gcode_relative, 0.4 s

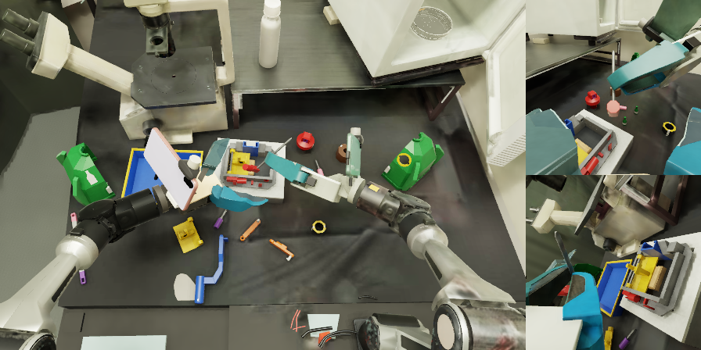R 363 -88 186, 65 71 -26, 24 -52 -82, 4. L 348 -33 189, 39 -91 -17, -92 -40 1, 11. Camera -2 10 846, 45 -10 -89, -12 -99 5

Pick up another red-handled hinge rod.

T1 G91 G1 X0.0 Y0.0 Z0.0 A0.0 B0.0 C0.0 S17.2
T2 G91 G1 X0.2 Y0.0 Z-0.4 A0.0 B0.0 C0.0 S0.0
